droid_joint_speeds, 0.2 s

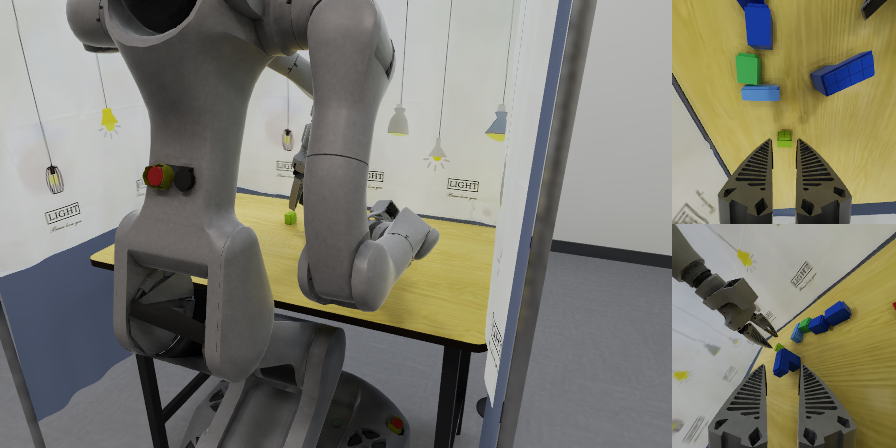R joints -99 -3 7 -117 38 -47 33, 423 -12 70, 63 73 -25, 30 -53 -79, 60. L joints -25 5 128 -68 -29 50 -63, 559 147 69, 4 33 -94, -99 12 0, 43. Camera -604 -440 529, 86 35 -38, 37 -93 0

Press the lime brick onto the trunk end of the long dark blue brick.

[0.00, 0.00, 0.00, 0.00, 0.00, 0.00, 0.00, 0.50, -0.04, -0.03, 0.10, 0.02, -0.15, -0.07, 0.06, 0.62]
